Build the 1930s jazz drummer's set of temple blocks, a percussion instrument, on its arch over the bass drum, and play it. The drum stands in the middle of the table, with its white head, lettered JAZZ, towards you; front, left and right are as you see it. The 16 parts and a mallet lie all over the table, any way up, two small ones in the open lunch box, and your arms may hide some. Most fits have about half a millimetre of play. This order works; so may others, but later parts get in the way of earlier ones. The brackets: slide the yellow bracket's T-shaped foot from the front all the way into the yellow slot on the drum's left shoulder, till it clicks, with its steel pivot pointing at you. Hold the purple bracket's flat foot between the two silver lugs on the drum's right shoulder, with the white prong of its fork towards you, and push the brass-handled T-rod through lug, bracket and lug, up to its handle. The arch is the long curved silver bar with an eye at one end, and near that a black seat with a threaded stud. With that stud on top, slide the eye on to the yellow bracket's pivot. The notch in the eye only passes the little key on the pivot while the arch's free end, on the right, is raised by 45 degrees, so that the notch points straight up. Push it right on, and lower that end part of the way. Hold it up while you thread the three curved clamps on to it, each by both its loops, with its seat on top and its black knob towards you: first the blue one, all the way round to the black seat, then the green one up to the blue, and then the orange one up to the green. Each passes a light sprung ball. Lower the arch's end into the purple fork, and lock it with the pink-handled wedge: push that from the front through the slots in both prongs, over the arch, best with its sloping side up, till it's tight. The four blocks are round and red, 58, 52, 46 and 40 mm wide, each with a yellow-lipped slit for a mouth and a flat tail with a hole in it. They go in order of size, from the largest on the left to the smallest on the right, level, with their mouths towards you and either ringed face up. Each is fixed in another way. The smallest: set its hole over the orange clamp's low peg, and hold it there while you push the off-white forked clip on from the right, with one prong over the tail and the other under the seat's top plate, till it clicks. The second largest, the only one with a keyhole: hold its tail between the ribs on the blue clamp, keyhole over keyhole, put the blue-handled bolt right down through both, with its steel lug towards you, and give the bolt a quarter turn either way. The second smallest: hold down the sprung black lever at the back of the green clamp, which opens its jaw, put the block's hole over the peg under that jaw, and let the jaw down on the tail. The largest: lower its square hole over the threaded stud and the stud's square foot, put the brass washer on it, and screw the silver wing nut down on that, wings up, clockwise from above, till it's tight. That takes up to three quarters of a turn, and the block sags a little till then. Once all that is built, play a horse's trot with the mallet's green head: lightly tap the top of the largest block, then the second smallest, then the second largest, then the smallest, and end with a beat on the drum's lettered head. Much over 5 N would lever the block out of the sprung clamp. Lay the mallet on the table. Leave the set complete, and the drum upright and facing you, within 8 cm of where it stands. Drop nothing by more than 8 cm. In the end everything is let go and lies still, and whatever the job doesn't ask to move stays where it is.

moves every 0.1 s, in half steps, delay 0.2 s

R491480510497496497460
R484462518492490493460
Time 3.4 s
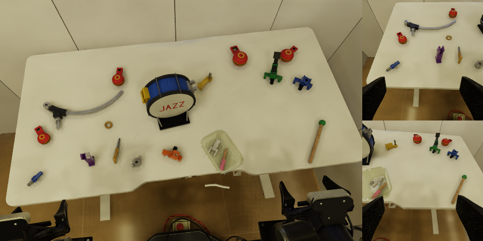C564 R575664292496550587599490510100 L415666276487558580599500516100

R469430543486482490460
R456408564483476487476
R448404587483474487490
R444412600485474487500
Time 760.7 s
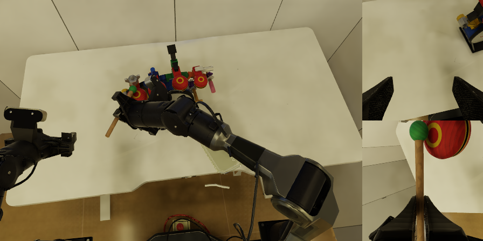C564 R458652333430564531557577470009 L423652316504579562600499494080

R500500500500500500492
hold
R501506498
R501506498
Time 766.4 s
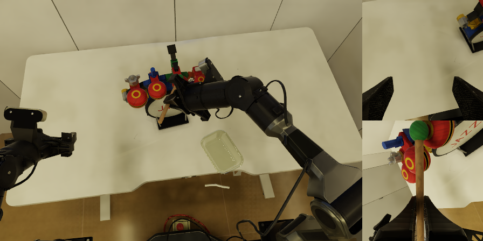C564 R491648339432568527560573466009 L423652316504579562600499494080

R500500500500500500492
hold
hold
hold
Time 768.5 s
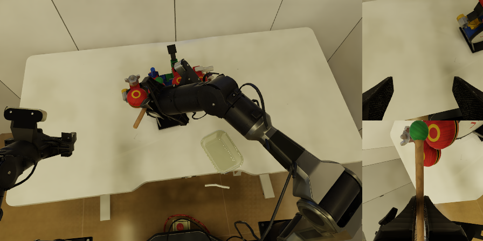C564 R477642333433569525560572465009 L423652316504579562600499494080

R489496509505502504492
R490496507
R490498505
R490500505
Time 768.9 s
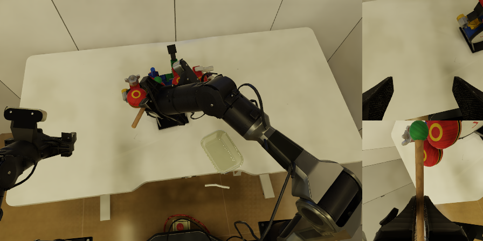C564 R476642333432569526560572465009 L423652316504579562600499494080

R490500505
R490500505
R490500505
R490500505
R493502504
R495502503
hold
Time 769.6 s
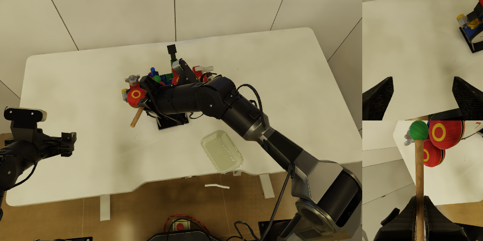C564 R476641334432568527559573466009 L423652316504579562600499494080

hold
hold
R497508503
R497514503
R497516503
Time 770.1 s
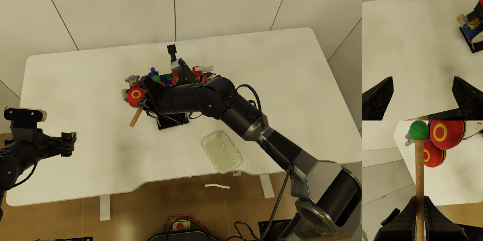C564 R475641334432568528559573466009 L423652316504579562600499494080

R498520501
R498522501499498498492
R498520501
R496522499
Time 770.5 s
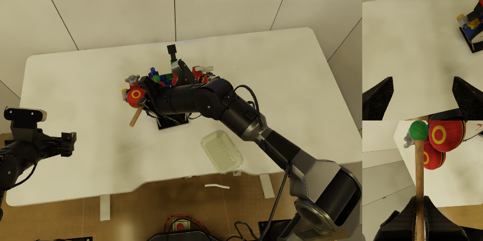C564 R475643335432568529559574466009 L423652316504579562600499494080

R496522499
R496520499496498499492
R498522499
R498522499
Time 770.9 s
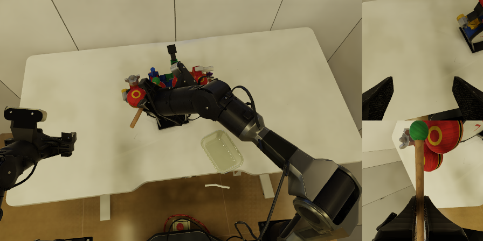C564 R475646335432568528559573466009 L423652316504579562600499494080

R499518498
R499518498
R501520498
R501520498
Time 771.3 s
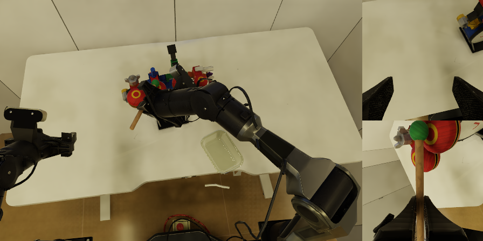C564 R474648335432568527560573466009 L423652316504579562600499494080

R504526495
R504530493
R504530493495500496492
R503536490493500496492
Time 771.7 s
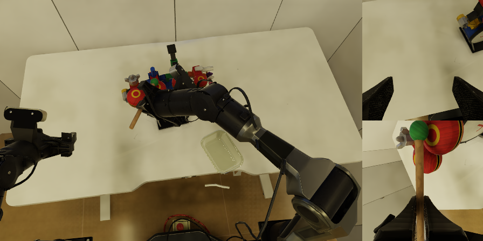C564 R474648336431566529558575468009 L423652316504579562600499494080

R500500500500500500492
R500500500
hold
hold
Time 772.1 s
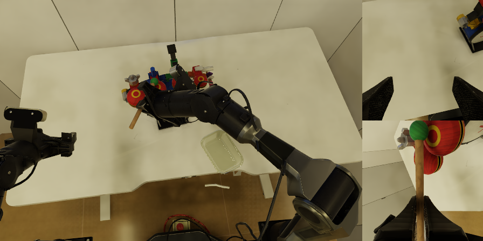C564 R473648336431566530558575469009 L423652316504579562600499494080

R502488499
R506470500
R533464508
R560464517
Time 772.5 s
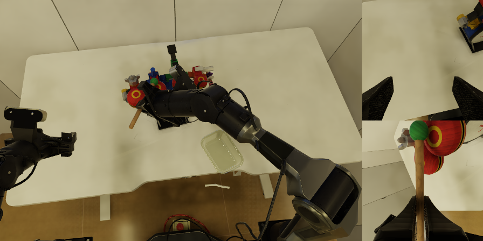C564 R473647336431566529558575468009 L423652316504579562600499494080

R558476517
R563476514
R571482514
R575490515
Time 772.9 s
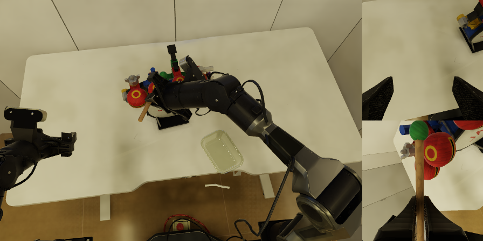C564 R481644340432567530558574467009 L423652316504579562600499494080

R577496516
R571498512
R566496509
R553496503
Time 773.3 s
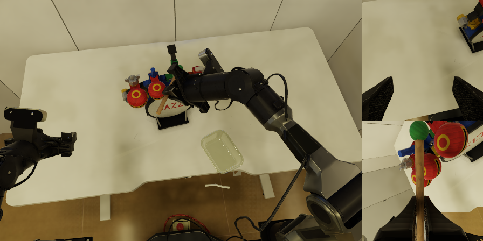C564 R493643344431566530558575467009 L423652316504579562600499494080

R538504498
R526510495
R522514496
R518512497
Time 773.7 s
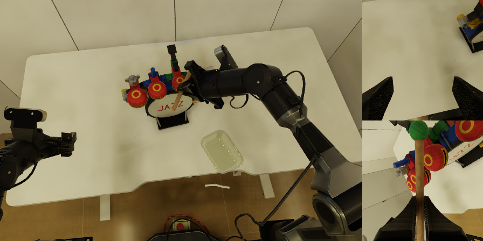C564 R500645346431566530558575467009 L423652316504579562600499494080

R516508496
R516506496
R515504498
R515504500
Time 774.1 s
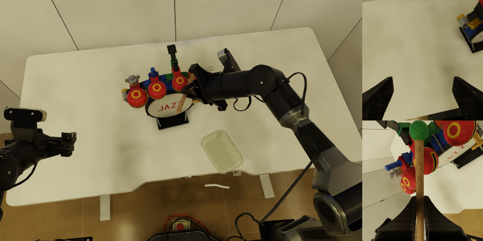C564 R502648346431567528559574467009 L423652316504579562600499494080

R513500499
R509494498
R507490498
R505490497
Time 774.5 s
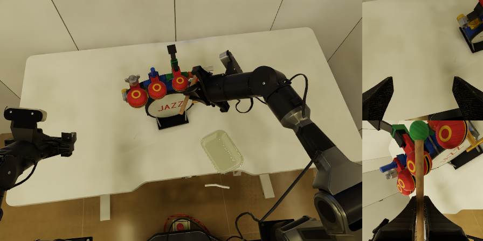C564 R504650346431567528559574467009 L423652316504579562600499494080

R505490497
R505490497
R505490497
R505490497
R502492499
R502496499
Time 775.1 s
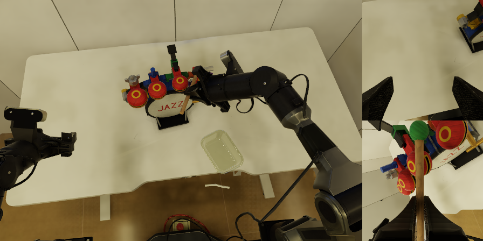C564 R504649346431566528558575468009 L423652316504579562600499494080

hold
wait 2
R502506499
R503512497
R503512497498500499492
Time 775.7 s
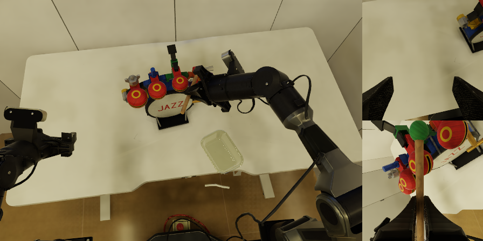C564 R504649346430566529558575468009 L423652316504579562600499494080

R503512497
R505514497497500497492
R506514495
R505514497
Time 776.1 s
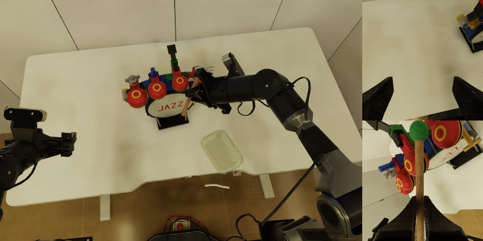C564 R505651345431566528558574467009 L423652316504579562600499494080

R506516495497500497492
R505514497
R502514499
R502516501
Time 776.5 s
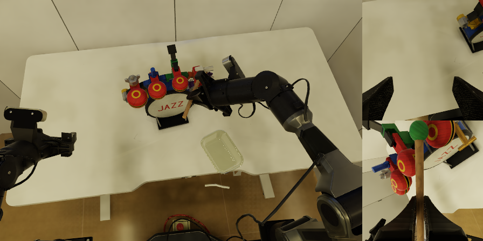C564 R506653345431568527559573466009 L423652316504579562600499494080

R500512500
R500514500
R500520500
R500520500
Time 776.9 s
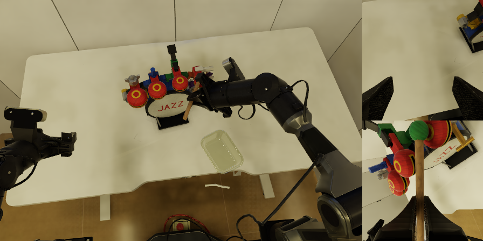C564 R506654345431567527559574467009 L423652316504579562600499494080

R500524500
R501530498
R501528498
R501532498495502496492
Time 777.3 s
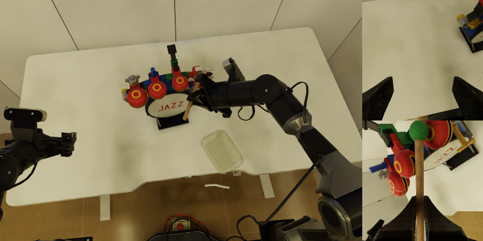C564 R506654345431566529558575469009 L423652316504579562600499494080

R501538498493502496492
R500500500500500500492
R500500500
R500504500
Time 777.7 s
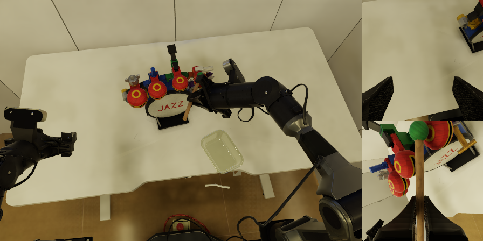C564 R506655345431565530558576470009 L423652316504579562600499494080

R500504500
R500492500
R501480498
R501464498
R501454498
R501464498
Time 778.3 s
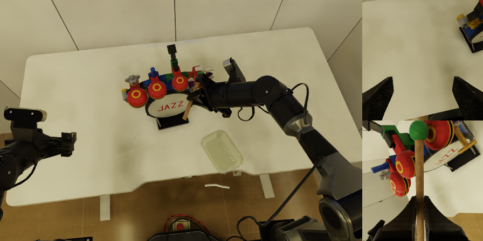C564 R506653345431565530558575469009 L423652316504579562600499494080

R501480496
R501492496
R501496496
R501494498
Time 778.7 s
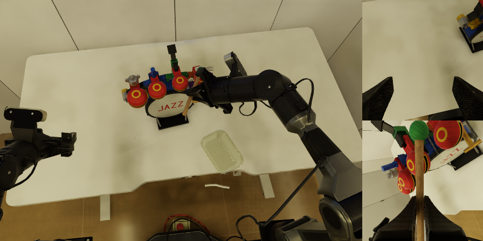C564 R506649345431566530558575469009 L423652316504579562600499494080

R501494498
R501494498
R501494498
R501494498
R501496498
hold
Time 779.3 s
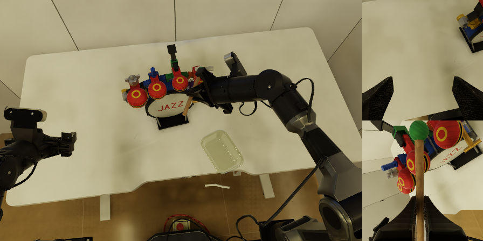C564 R506649345431566530558575469009 L423652316504579562600499494080

hold
hold
hold
hold
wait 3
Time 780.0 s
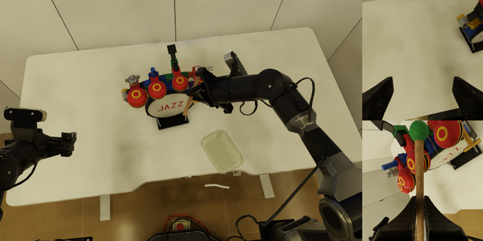C564 R506648345431566529558575469009 L423652316504579562600499494080

hold
R495500480502502501492
R493498460
R489500437501504502492
R485504421
R487506423501504502492
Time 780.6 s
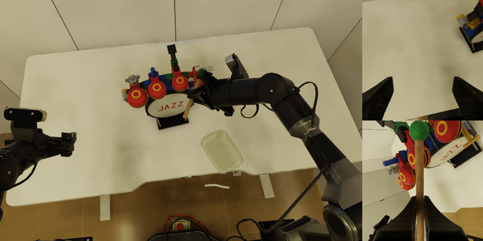C564 R505647340431565531558576469009 L423652316504579562600499494080

R487506423
R487506421501506502492
R488506426501506502492
R486518442499510502492
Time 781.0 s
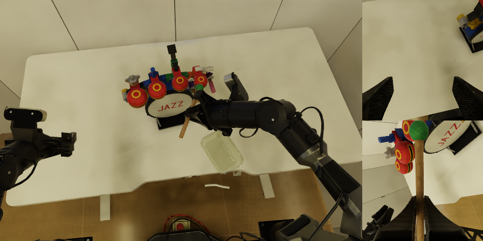C564 R503646326430564532556577469009 L423652316504579562600499494080

R483530458500516500492
R480552496502520499492
R481566530505522497492
R483564545505520497492
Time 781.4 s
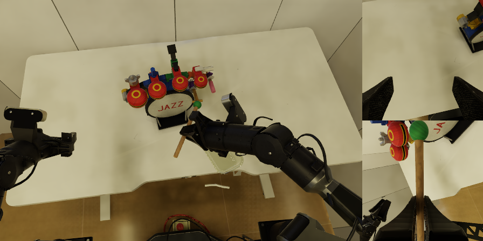C564 R501649317433564537554576465009 L423652316504579562600499494080

R477574545503518497492
R471582542505514497492
R471580537504512499492
R467582528506508502492
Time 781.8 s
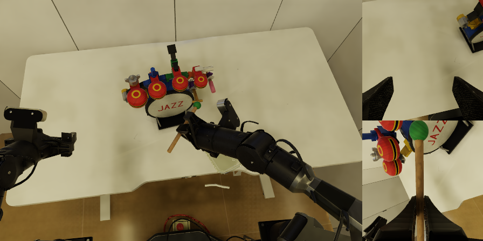C564 R498659325438564546551577461009 L423652316504579562600499494080

R463586521505504504492
R462582516505502504492
R463586506507500506492
R463588498507500506492
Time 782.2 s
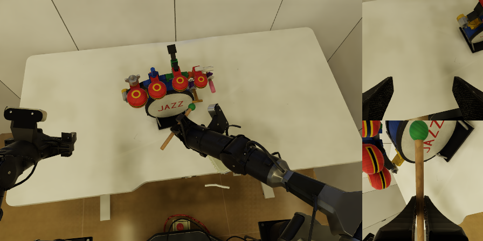C564 R494671330440562550548579461009 L423652316504579562600499494080

R466584494507498506492
R468578489504496507492
R470570483502492509492
R471562477502490509492
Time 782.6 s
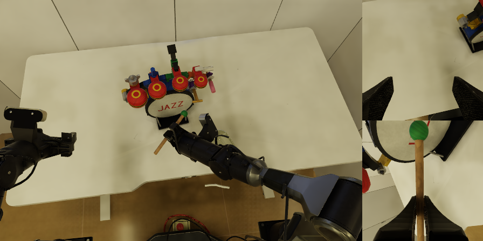C564 R488683330437558552545582463009 L423652316504579562600499494080

R477548479500492506492
R483534493501494504492
R486524506
R488520511500494500492
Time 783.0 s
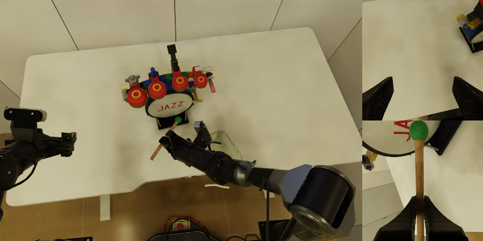C564 R485690328433555550542584464009 L423652316504579562600499494080

R489516516
R490510512
R490508512
R492506514
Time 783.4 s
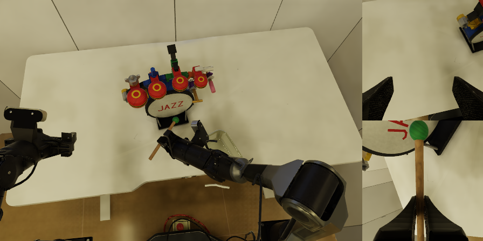C564 R483692330432555549543583465009 L423652316504579562600499494080

R493506517
R494506515
R495508509
R497510503
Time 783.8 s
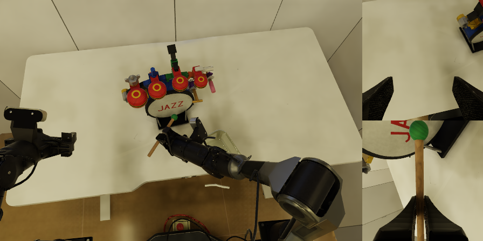C564 R482692333432554549542584465009 L423652316504579562600499494080

R500512500
R501514498
R501512498
R501512498
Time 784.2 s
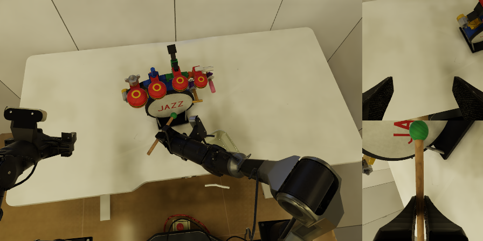C564 R482691333432554549542584466009 L423652316504579562600499494080

R501512498
R501514498
R499512498
R500510500
R498508499
R499508498
R499508498
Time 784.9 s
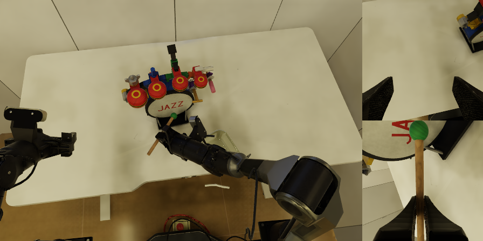C564 R482692333432555549542584465009 L423652316504579562600499494080

R499506498
R499508498
R498506499
R498506499
R499508498
R499506498
R498506499
R498508499
R499506498
R499506498
R498506499
R498506499
R498506506
R497508510
R497508512
R494508513
R494506515
R494508513
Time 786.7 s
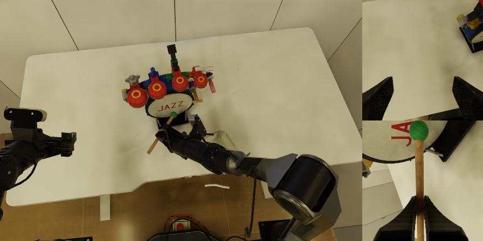C564 R482692335432555549542584465009 L423652316504579562600499494080

R497508512
R496510513498500499492
R497510512
R496510513
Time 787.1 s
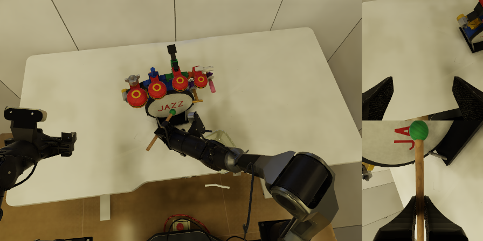C564 R481692338432554549542584466009 L423652316504579562600499494080

R496510513
R496508515
R496508513
R495508517
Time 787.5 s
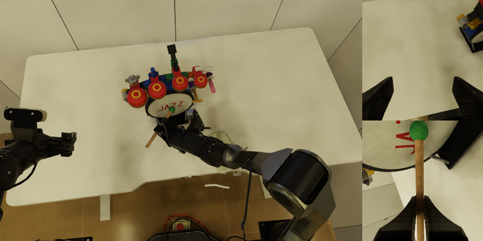C564 R480693340432554549542584465009 L423652316504579562600499494080

R500500500
R500500500
hold
hold
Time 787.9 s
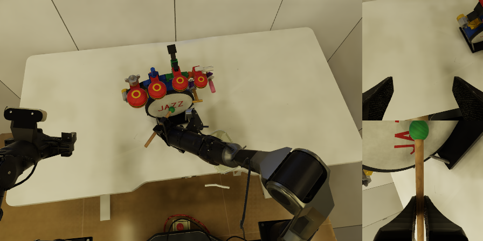C564 R480693340432555548542583465009 L423652316504579562600499494080

R504500487
R508500473
R511502463
R508500459
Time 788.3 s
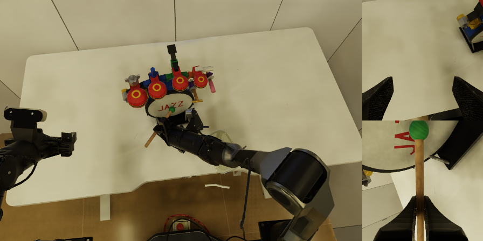C564 R481693340433555549543583464009 L423652316504579562600499494080

R504496464
R502496471
R503496476
R503496476
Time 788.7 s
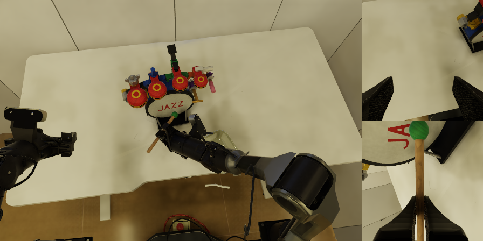C564 R482693335433556549543583464009 L423652316504579562600499494080

R503496474
R503496474
R503498476
R501498482
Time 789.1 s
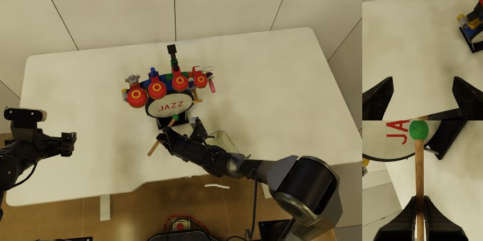C564 R483693332433556549543583464009 L423652316504579562600499494080

R499498487
R498496491
R498496491
R498498491
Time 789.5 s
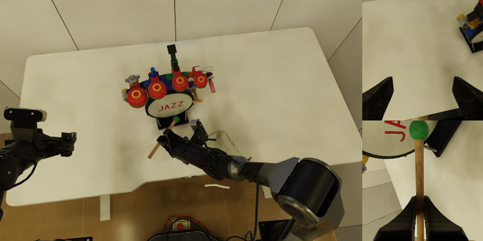C564 R483693331433556549543583464009 L423652316504579562600499494080

R498498491
R498498491
R498498491
R498498491
R498498491
R498498491
R500498492
R499498496
hold
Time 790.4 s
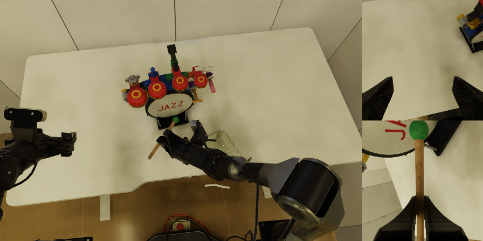C564 R483693330432555549543583465009 L423652316504579562600499494080

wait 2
R497508489495496494492
R493516479491494489492
R492532464484490477492
R488542455479488465492
R493542452479488458492
